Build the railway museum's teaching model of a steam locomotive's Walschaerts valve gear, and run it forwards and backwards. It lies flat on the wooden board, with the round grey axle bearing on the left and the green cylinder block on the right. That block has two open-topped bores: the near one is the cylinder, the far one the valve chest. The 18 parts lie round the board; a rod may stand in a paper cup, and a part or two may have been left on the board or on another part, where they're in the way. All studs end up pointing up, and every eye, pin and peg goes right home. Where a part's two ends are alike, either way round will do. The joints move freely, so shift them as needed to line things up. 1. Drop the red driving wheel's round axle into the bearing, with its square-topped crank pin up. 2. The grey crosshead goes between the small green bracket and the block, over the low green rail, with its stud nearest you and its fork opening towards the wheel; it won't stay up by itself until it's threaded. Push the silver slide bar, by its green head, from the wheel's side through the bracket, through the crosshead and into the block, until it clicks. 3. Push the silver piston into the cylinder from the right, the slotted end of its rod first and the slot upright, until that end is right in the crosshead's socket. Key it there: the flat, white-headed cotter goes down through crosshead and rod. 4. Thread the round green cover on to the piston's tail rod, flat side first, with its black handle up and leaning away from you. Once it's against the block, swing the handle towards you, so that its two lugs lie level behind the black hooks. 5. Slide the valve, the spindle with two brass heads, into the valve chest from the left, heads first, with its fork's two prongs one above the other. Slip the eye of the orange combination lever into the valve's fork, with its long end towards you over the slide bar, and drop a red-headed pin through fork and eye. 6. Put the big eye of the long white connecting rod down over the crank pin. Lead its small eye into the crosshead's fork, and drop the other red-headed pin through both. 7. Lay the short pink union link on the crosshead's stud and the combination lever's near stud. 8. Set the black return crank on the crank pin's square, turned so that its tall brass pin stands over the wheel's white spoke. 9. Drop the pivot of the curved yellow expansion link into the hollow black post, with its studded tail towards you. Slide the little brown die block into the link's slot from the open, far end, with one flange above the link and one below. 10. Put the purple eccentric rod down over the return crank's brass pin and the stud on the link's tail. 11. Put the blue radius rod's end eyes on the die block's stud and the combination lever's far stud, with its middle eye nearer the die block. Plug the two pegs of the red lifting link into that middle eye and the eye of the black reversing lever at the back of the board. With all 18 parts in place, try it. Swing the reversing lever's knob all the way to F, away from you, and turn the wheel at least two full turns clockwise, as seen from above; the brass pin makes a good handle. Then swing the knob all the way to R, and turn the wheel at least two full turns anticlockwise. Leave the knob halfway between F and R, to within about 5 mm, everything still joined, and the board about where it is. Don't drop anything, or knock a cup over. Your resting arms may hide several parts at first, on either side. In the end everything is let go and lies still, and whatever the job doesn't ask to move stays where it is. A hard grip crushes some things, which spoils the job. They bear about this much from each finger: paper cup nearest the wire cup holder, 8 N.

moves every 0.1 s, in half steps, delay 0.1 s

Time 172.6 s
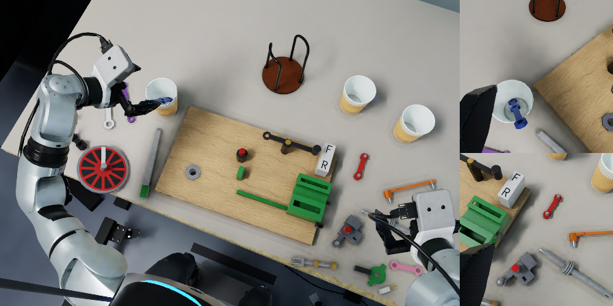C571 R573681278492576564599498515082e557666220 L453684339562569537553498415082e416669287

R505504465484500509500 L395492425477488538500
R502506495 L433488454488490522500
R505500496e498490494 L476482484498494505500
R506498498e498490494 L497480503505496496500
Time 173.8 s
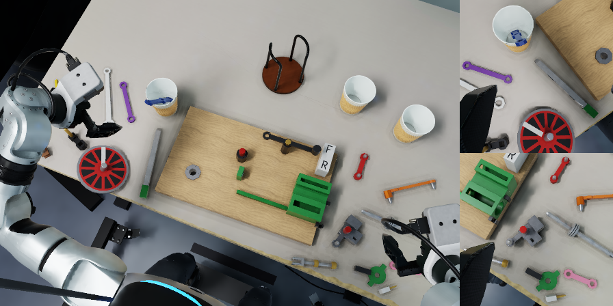C571 R573682275489578561599502516082e556660217 L442683332551579534557499418082e410663280

hold
hold
L487542484505478511460
L475582467508456520460
L468600455513442527465
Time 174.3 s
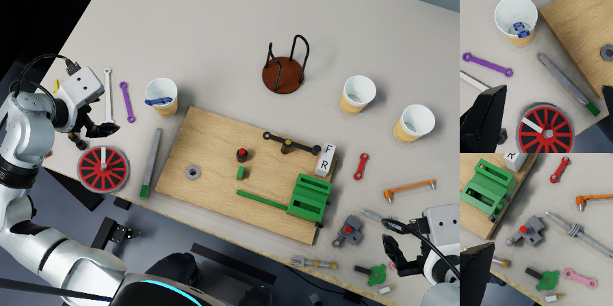C571 R573682275489578561599502516082e556660217 L439692329541582539567502426049e409666278

L467590453518440527484
L478600438513442525494
L477612429515436526500
L471620425516428528500e484538424
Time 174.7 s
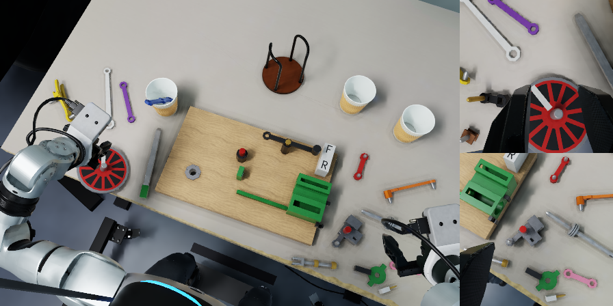C571 R573682275489578561599502516082e556660217 L431711322505581558587526457033e406676268

L470622424513426525500e498550438
L487574453508454514500
L500532478504482505500
L501508491
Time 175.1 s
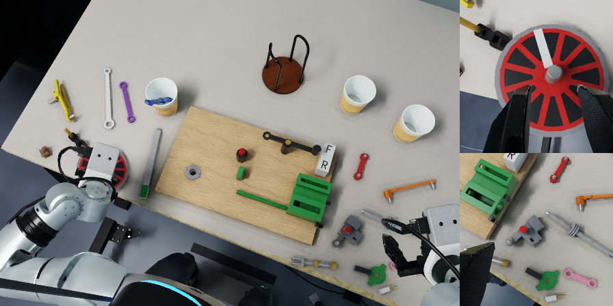C571 R573682275489578561599502516082e556660217 L428723315482577561592535482033e405681261

L503506492
L502508490
L504508490
L501504493
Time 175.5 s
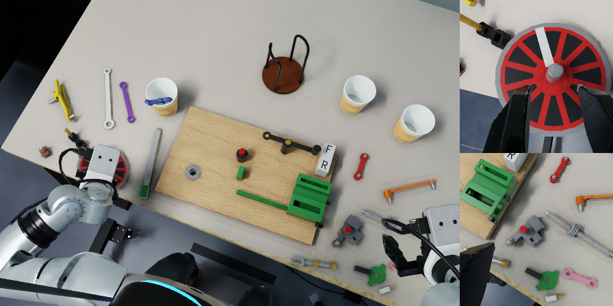C571 R573682275489578561599502516082e556660217 L428723314482577561592535482033e405682261

L503502497
hold
hold
hold
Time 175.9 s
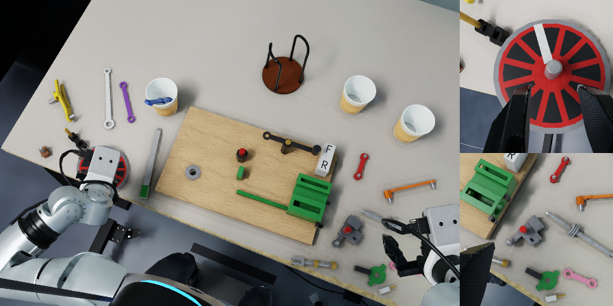C571 R573682275489578561599502516082e556660217 L428723314482578561592535482033e405682261

L498512512500500500493
L497522519500498500493
L490528524
L491520515
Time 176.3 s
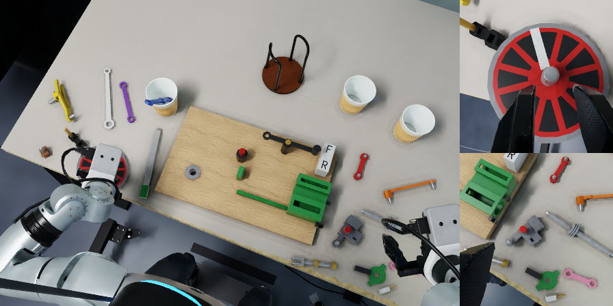C571 R573682275489578561599502516082e556660217 L428726316483578560592534483026e406683262

L492516512
L495514513
L495514513
L495512513
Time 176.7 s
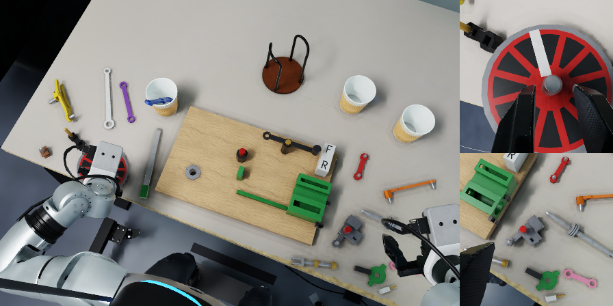C571 R573682275489578561599502516082e556660217 L427729319482578560592535482026e407685263

L495508509
L496508510
L496510510
L496508510
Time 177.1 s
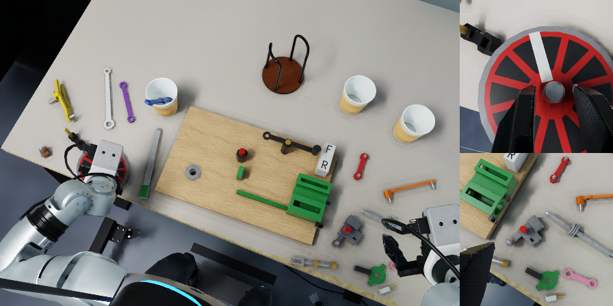C571 R573682275489578561599502516082e556660217 L427731320482578560592535482026e408685264

L496504506501498502493
L498500505503498501493
L497500503
L497498503
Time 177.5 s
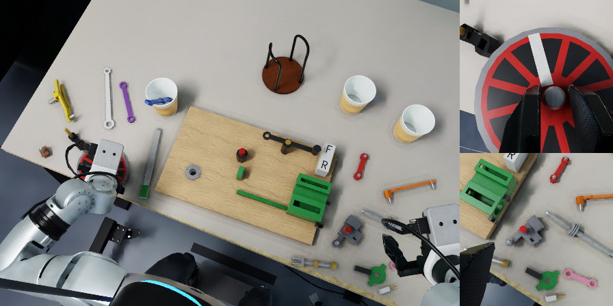C571 R573682275489578561599502516082e556660217 L427731320482578560592535483020e408686264

hold
hold
L498500501500500500480
L498500501500500500480
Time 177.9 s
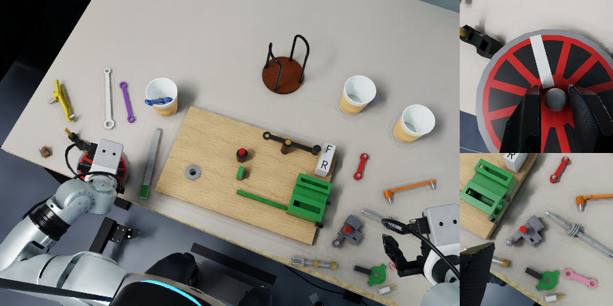C571 R573682275489578561599502516082e556660217 L427731321481577561592535484014e408686264

L500500500500500500487
L500500500500500500486
L500500500500500500486
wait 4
L501480502
L499460503501500502490
L496428521510506518490
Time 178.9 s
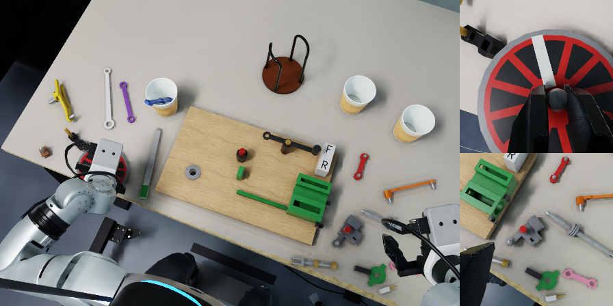C571 R573682275489578561599502516082e556660217 L426729320481578560592535483014e408684265

L493406540519514531490
L492392553525518544490
L486388556526520548490
L492402553527520549490
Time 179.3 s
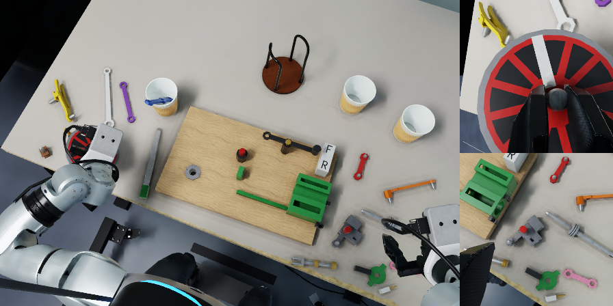C571 R573682275489578561599502516082e556660217 L424709330470561573577561480014e407676273

L496418547526520552490
Re496488495 L507436547530522552490
Re496488495 L510448544533524553490
L520464542534526551490
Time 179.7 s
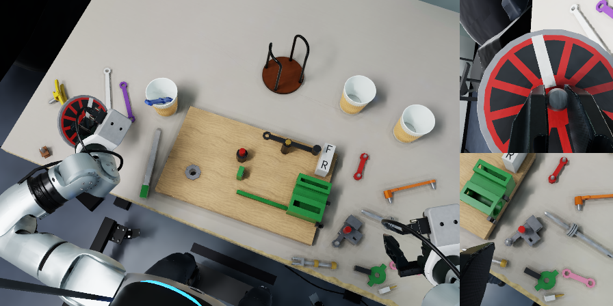C571 R573682275489578561599501516082e556659216 L426699338468539586552583482014e410673278

R496502502 L526468541536526550490
R470500510496484480460 L532474541538528549490
R441500520495466461460 L535478537539528551490
R420500527493454447462 L539480536538528549490
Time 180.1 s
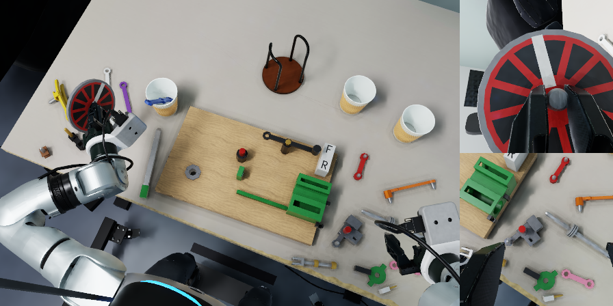C571 R569682277492581559597493524048e556658217 L431697344475517595528596491014e412675281

R418498527494452444481 L542482532540530548490
R422504526491452443492 L544480527540530548490
R425514523488456444500 L549480523540532548490
R424518521488456444500 L553478517539534547490
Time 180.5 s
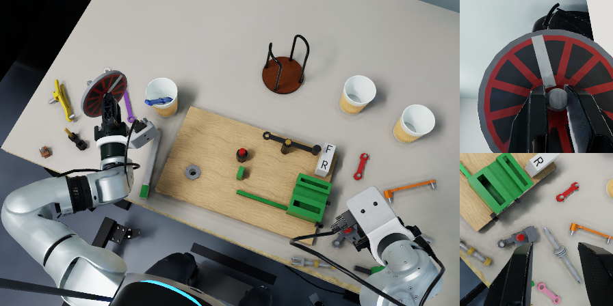C571 R553679283501582558576462553029e556657222 L438696349491493599501600507014e415677284

R424520521488456444500 L555478512541534546490
R410520524492460466500 L561480501540536544490
R397520528496464486500 L565478495540536544490
R409518525502484525500 L567474485542538543490
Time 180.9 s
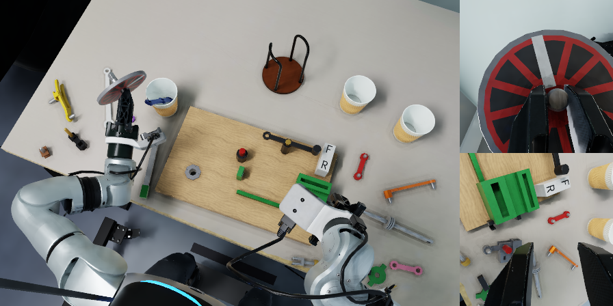C571 R534681289501582557546449572029e556656235 L449694350519473594477592531014e418679287

R427508522508500551500 L571474479542538543490
R440502516509512568500e505528502 L573476472540540544490
R434496508507508575500 L574476469539540542490
R438494508508508577500 L573478467539540542490
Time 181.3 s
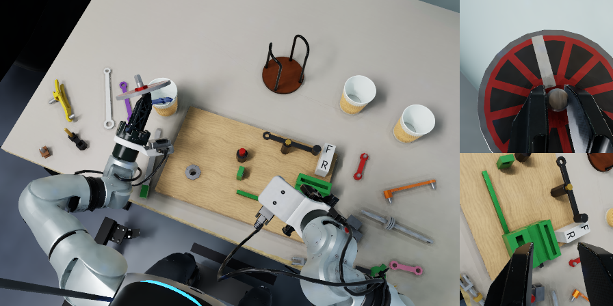C571 R523684292475575561567468567029e556663239 L461692346547463580466576555014e421679289

R446484516514510574500 L573480467539538542490
R449484517515512572500 L570484465539538542490
R450486516515512572500e504552457 L565490464537538543490
R449492517515512574500e496560454 L557500459535540542490
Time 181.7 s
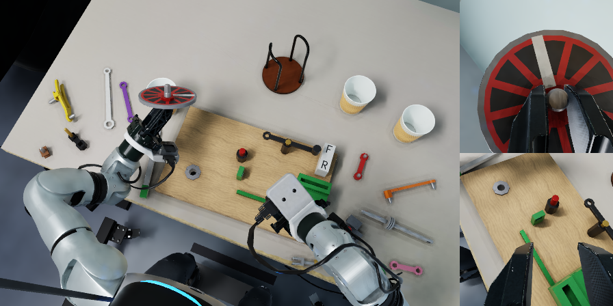C571 R516685294453558566579494561029e556675237 L472690340570463562464557574014e423677292

R447494518517512573500 L551506457533540543490
R444502517517510573500 L544516454533540543490
R451506518518512570500 L538518452533540543490
R456520520518514568500 L529528449531540543490
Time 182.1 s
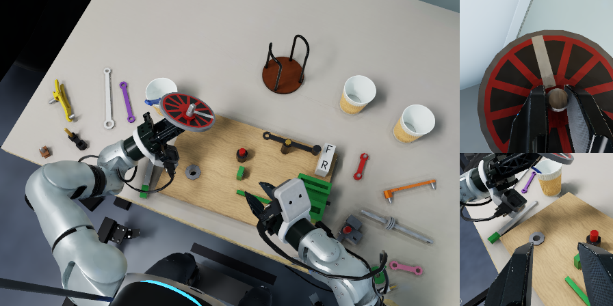C571 R506689297439528574579529554029e550691229 L480693332590475537473534590014e424674294

R456528518517512567500 L525532444531542543490
R454540515516512565500 L516538446531542543490
R452546514516510565500 L514540444531540543490
R448548511515508567500 L512540445530540542490
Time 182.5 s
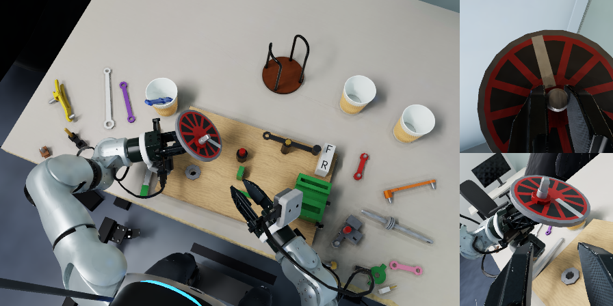C571 R499698301444491582563560549029e532708221 L485701321600499507493512599014e426671295

R445548508515506567500 L511542443528540542490
R458528502511502543500 L505528465520526528490e501486502
R471508497508498518500 L501512482512514512490e497494499
R478490494504494505500 L501496502505504502490
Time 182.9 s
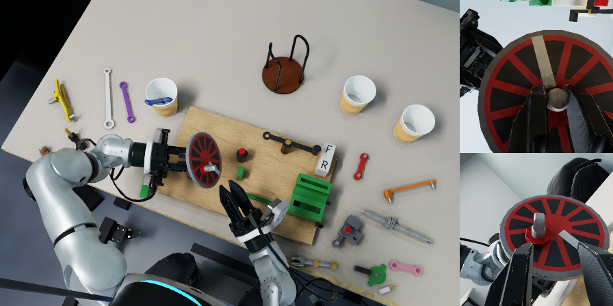C571 R495704302451476584551570550029e520712218 L485707313599515492507504600014e426669296

R480488493504494505500 L506486508506502498490
R480488493504494505500 L503488507506500498490
R480488493504494505500 L503488507507500497490
R485490495 L502490506506500498490
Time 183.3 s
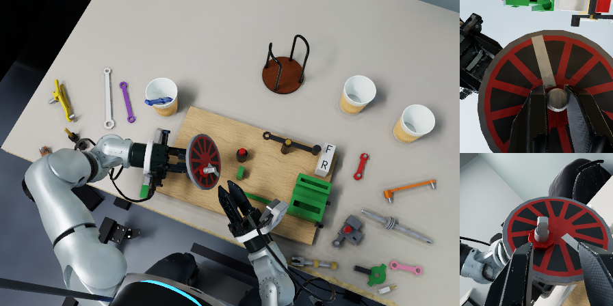C571 R493704302450475583550570551029e520712218 L485707314599514492508503600014e426669296

R492490497 L502494506
R495494498 L501496502
hold
hold
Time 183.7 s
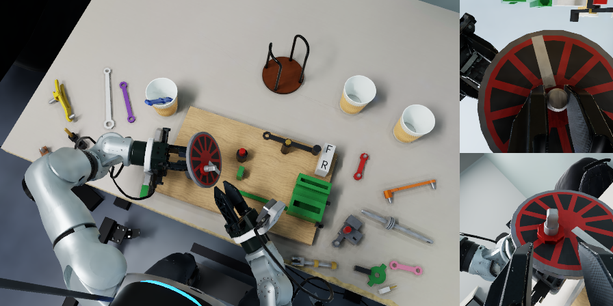C571 R492703302449473582548570553029e520713219 L485706314599514492508501600014e426669296

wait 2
R495494515500502500493
R491490525500502500493
R488490529
R490498517
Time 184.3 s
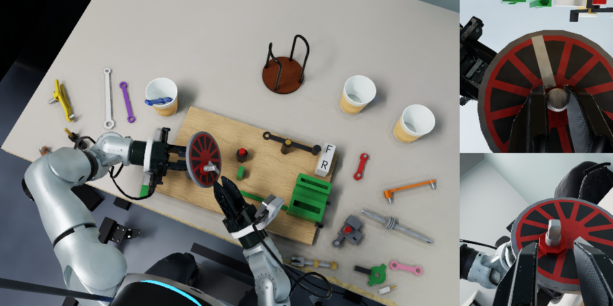C571 R491700305451472582548570553023e519713221 L485706314599514492508501600014e426669296

R491500515
R491500515
R490498517
R489500515
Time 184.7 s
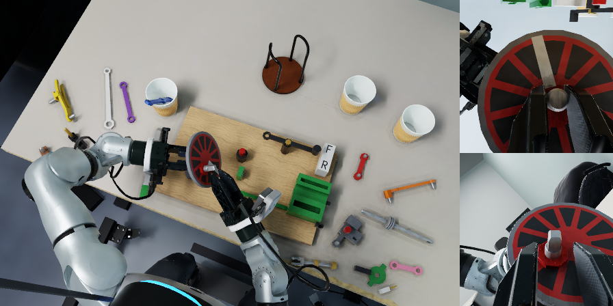C571 R490700308451472583548570552023e519713224 L485706314599514492508501600014e426669296

R491500510
R491500510
R492498512
R491498510
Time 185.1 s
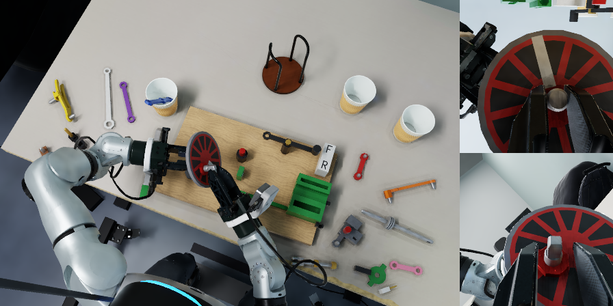C571 R489699309451473583548571552023e518713226 L485706314599514492508501600014e426669296

R496502506501500497493
R497502503501500497493
hold
hold
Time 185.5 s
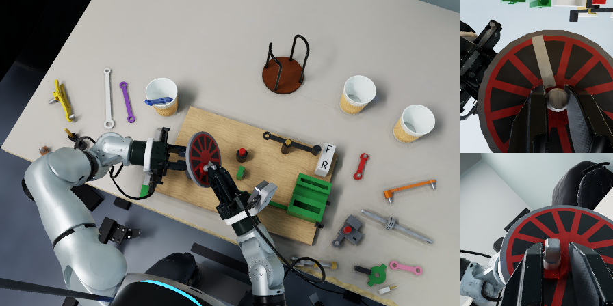C571 R489700310451473583549571551016e518713227 L485706314599514492508501600014e426669296

hold
hold
R498500501500500500484
R500500500500500500484
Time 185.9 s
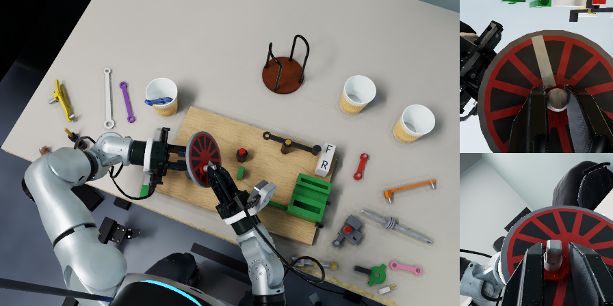C571 R488699310450473582549570552009e518713227 L485706315599514492507501600014e426669296

R500500500500500500492
R500500500500500500492
R500500500500500500492
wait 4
L502500499500500500514
L502500499500500500514
L500502500500500500511
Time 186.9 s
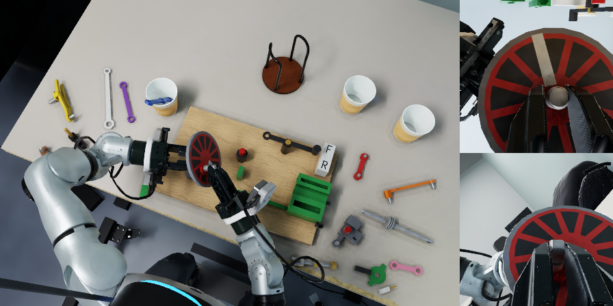C571 R488700310451474583550570551009e518713227 L486705314599514492508501600025e426669296

R499496498 L500504500
R499496498 L500504500
R499496498 L499504498
R497496499
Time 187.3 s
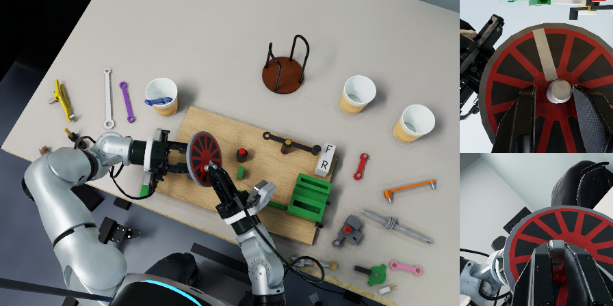C571 R488700310451474583549570552009e518713227 L486705314599514492508501600026e426668296

L480500498
L458496498500500504500
L443482513498494496508
L442472526497486488508
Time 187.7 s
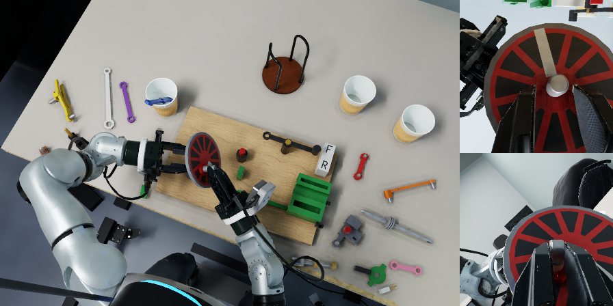C571 R488700310450474582549570552009e518713227 L479704315599513494506502600031e423668294

L461456553493468473500
L479438576490454461500
L489430587487446453500
L487428590484444450500
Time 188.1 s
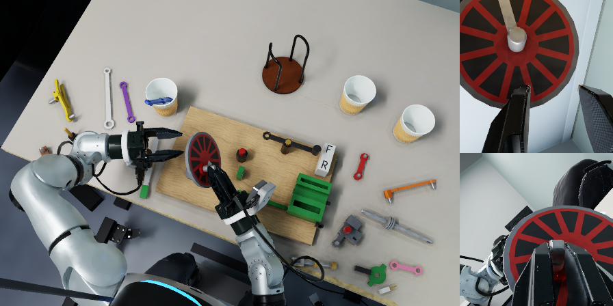C571 R488700310450473582549570552009e518713227 L475694327598491520481511598034e421669293

L483432589484442450500
L480436586484442450500
R490512502499500481492 L465448577481444449500
R482526503497500462492 L450456568479446450500
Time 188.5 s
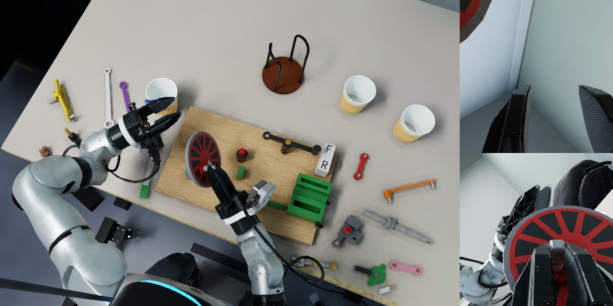C571 R488700310450474583550569552009e518713228 L472685341582472550457528586034e421670292

R474536504496500448492 L431470559475446450500
R472542505494500444492 L421478550474448448500
R472540505494500444492 L409488542474450448500
R474542504493500442492 L403490538474450448500
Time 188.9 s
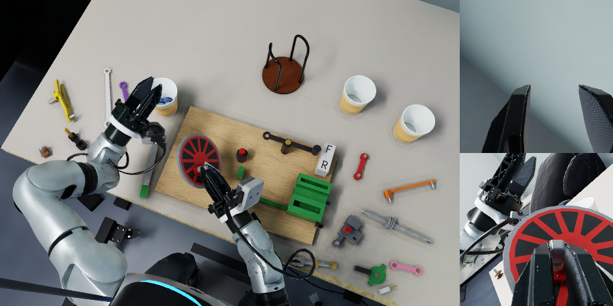C571 R483706311444496582571548551009e522712231 L456684352546463581445560558034e420672291

R474542504493500442492 L402490534474452448500
R476542504496500443492 L402490534474452448500
R478544505496502443492 L406498528471454447500
R481544506496502443492 L410504524471456445500
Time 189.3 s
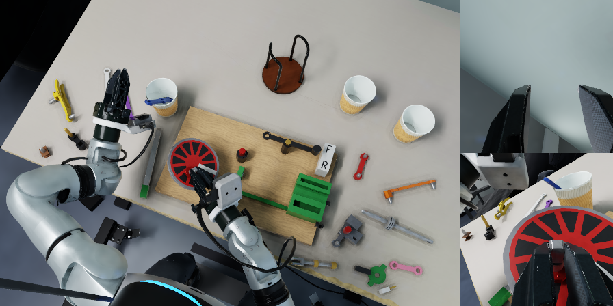C571 R478712312444516581582524552009e523711236 L438685357508472596454584529034e417671289

R482544508495504441492 L427512511468460444500
R482542508495504441492 L438518502466462445500
R493530505497504462492 L454528489464468444500
R506520504499504481492 L464534480464470444500e488500486
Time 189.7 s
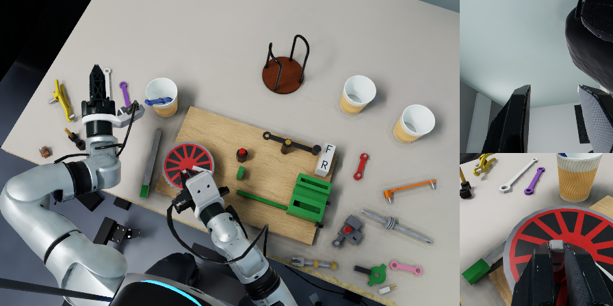C571 R473717312449532580585502553009e523709241 L427691357480498598481598498034e415670287

R516510506499506492492 L476540473463474442500e487502484
R514506507500506494492 L485536469465476441500
R514504507500506496492 L498534464464478439500
R512500508 L505538459462480440500
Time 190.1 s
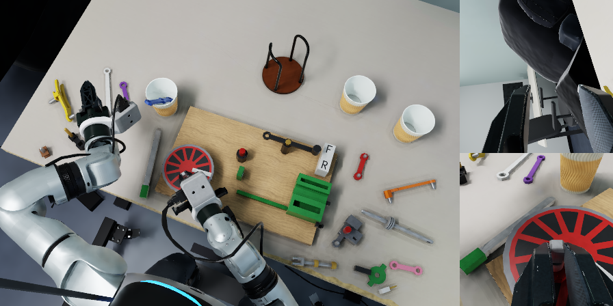C571 R474718312450534580585501553009e522709242 L424702350469533589518594472034e413670284

R509500507 L517534452460484441500
R509500505 L526530448460488441500
R506498504 L548520439460494441500
L567514433458500440500
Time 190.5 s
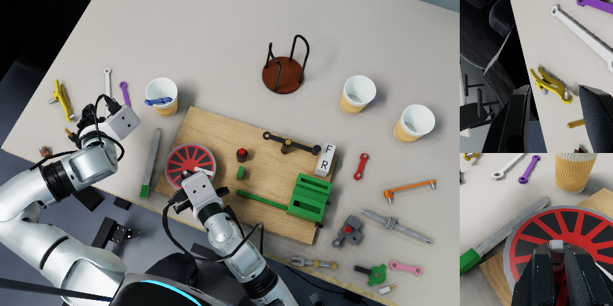C571 R475718313452534581586500551009e522709242 L427709340477562575547575453034e411668281

L586506425458506440500
L592506419458508440500
L565498449475506461500e494476490
L534490482492504482500e498482496
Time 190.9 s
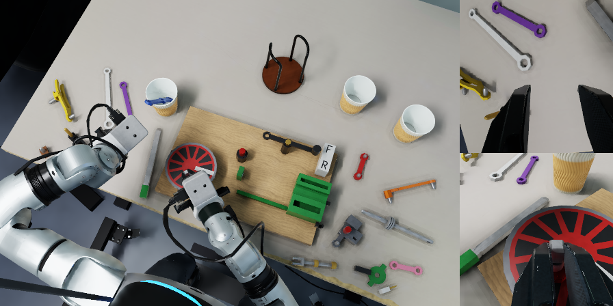C571 R475718313452534581586500551009e522709242 L441712326503583556566541436034e409665279

L509490501
hold
L499496503
L500492506
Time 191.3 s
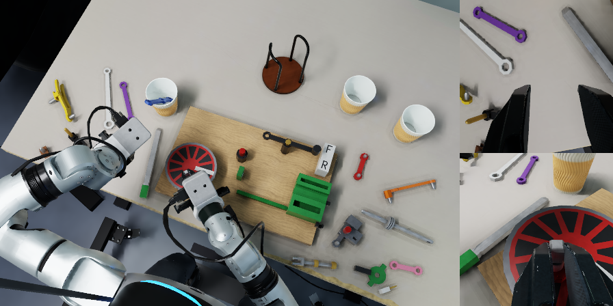C571 R475718313452534581586500551009e522709242 L443711326505583556566539436034e409663279

L500496504
L499496503
hold
hold
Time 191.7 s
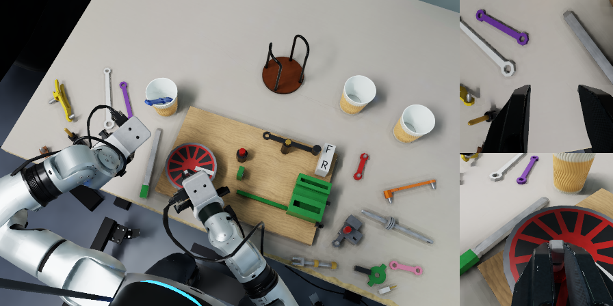C571 R475718313452534581586500551009e522709241 L443711326505582557566540436034e409663279

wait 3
R502506499501502502492
R504512498503504501492
R504510500
R502508499
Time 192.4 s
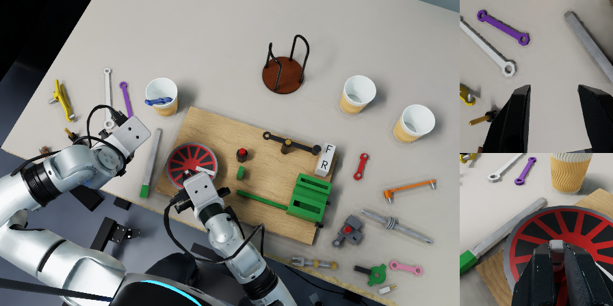C571 R476719313453533582587500549009e522710241 L443711327505582557566540436034e409663279

R499504498
R498504496
R497504497
R497504497
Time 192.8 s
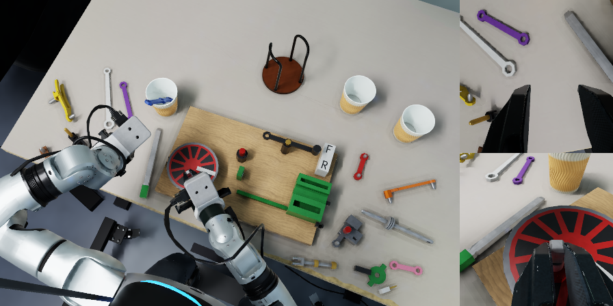C571 R476719313453532582587500549009e522710241 L443711327505582557566540436034e409663279

hold
hold
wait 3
R500504500
R500506500501498502492
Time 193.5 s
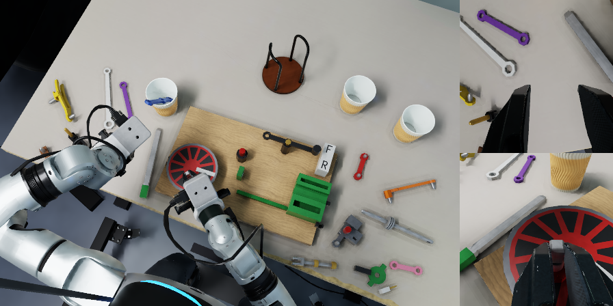C571 R476720313453532582587500549009e522710240 L443711327505582557566540436034e409663279

R500508500
R500506500
R498510501
R500514500
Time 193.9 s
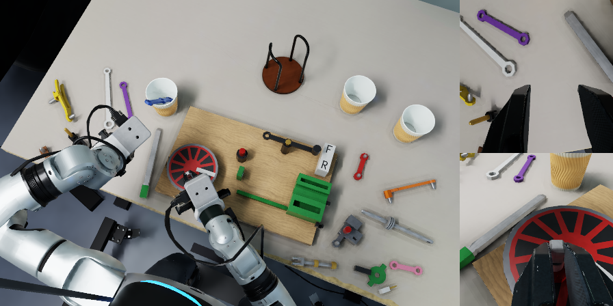C571 R475721313452531582587500550009e523710240 L443711327505582557566540436034e409663279

R502520499
R500500500500500500492
R500500500500500500492
hold
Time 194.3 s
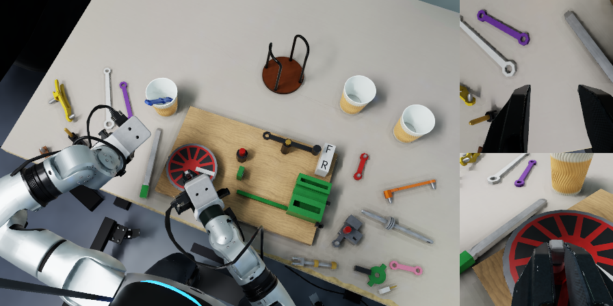C571 R475721313452530582587500550009e523710239 L443711327505582557566540436034e409663279

hold
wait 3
R500494500
R502488499497500499492
R502484499
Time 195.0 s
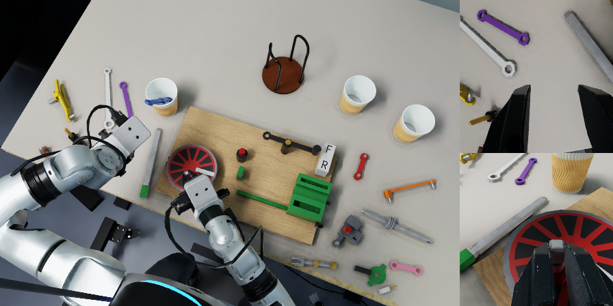C571 R475720313452530582587500550009e523710240 L443711327505582557566540436034e409663279

R504482498497500497492
R502486499
R500492500
R499496503
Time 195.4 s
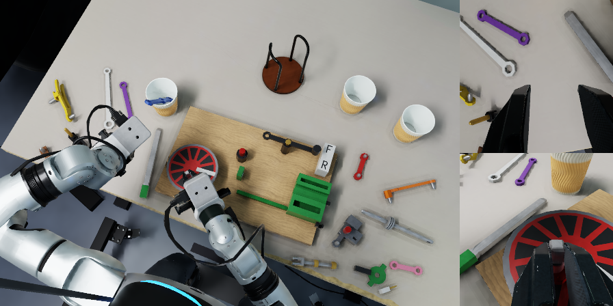C571 R476719312453532582587500550009e523710241 L443711327505582557566540436034e409663279

R499496503
R501496502
hold
hold
